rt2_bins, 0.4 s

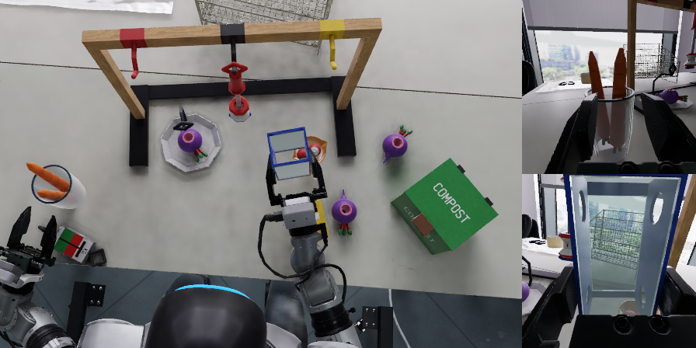R 319 -70 136, 94 26 20, 24 -96 11, 60. L 180 346 103, 93 -23 28, -23 -97 -3, 38. Camera 86 -43 927, 24 2 -97, 10 -100 0

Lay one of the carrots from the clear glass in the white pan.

0 128 128 128 128 128 128 195 138 125 131 128 129 129 133
